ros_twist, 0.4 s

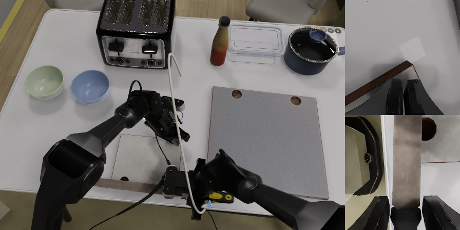R 216 -39 62, 3 20 -98, 100 -7 1, 30. L 386 16 36, -6 -35 -93, -47 -82 34, 0. Camera 6 3 866, 49 3 -87, 6 -100 0

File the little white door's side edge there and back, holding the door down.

right_twist: {linear: {x: 0.022, y: -0.008, z: 0.013}, angular: {x: -0.14, y: -0.01, z: -0.33}}
right_gripper: {position: 0.000}
left_twist: {linear: {x: 0.000, y: 0.000, z: 0.000}, angular: {x: 0.00, y: 0.00, z: 0.00}}
left_gripper: {position: 0.000}
